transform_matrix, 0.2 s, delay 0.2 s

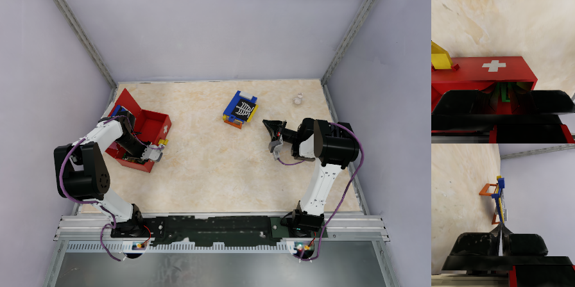R 430 -215 75, 41 91 -6, 16 -1 99, 0. L 278 326 35, -8 -25 -97, -96 27 1, 20. Camera -107 -19 862, 48 3 -88, 0 -100 -3
right matrix: -0.899 0.164 0.406 0.430 0.410 -0.009 0.912 -0.215 0.153 0.986 -0.059 0.075; gripper: 0.000
left matrix: -0.259 -0.963 -0.076 0.278 -0.931 0.270 -0.246 0.326 0.257 0.007 -0.966 0.035; gripper: 0.020

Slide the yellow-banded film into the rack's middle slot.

right matrix: -0.924 0.001 0.383 0.443 0.383 0.036 0.923 -0.200 -0.013 0.999 -0.033 0.072
left matrix: -0.255 -0.964 -0.079 0.277 -0.930 0.267 -0.253 0.324 0.265 0.009 -0.964 0.034; gripper: 0.000
